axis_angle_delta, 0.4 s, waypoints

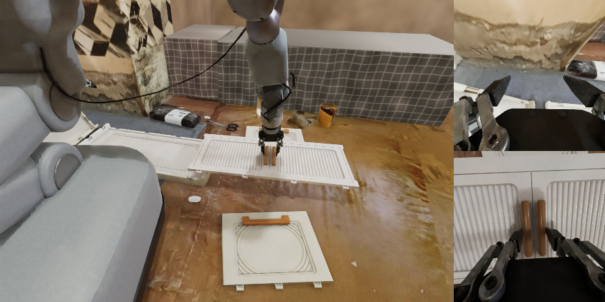R 180 -663 97, 15 -10 -98, -16 -98 8, 47. L 547 212 238, 81 -11 -57, -15 -99 -2, 101. Camera -598 -498 666, 81 1 -58, 1 -100 0

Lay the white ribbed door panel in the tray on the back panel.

right position: 3.7 15.4 0.1; rotation: 0.06 -0.39 -0.92 1.2; gripper: 3.1
